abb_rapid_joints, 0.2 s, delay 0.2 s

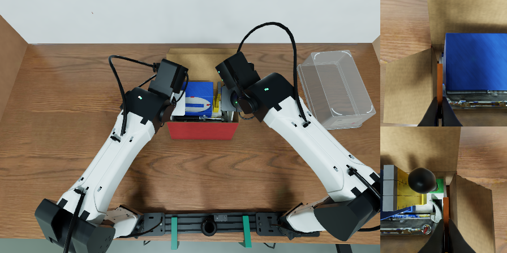R joints 34 97 95 -64 17 32, 355 -74 234, 50 -3 -87, -4 -100 1, 4. L joints -26 87 81 -55 -13 -20, 351 126 233, 54 0 -84, -2 -100 -2, 4. Camera 32 53 820, 37 2 -93, 0 -100 -2
T_ROB_R: MoveAbsJ [34.1,97.4,95.1,-63.9,16.8,31.6], vmax, fine, tool0;
T_ROB_R: g_MoveTo 4.1;
T_ROB_L: MoveAbsJ [-26.5,86.6,81.4,-55.1,-13.0,-20.3], vmax, fine, tool0;
T_ROB_L: g_MoveTo 4.1;

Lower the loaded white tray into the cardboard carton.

T_ROB_R: MoveAbsJ [33.9,95.9,83.4,-54.8,15.4,33.7], vmax, fine, tool0;
T_ROB_R: g_MoveTo 0.0;
T_ROB_L: MoveAbsJ [-26.3,86.5,70.9,-47.1,-11.1,-20.6], vmax, fine, tool0;
T_ROB_L: g_MoveTo 0.0;
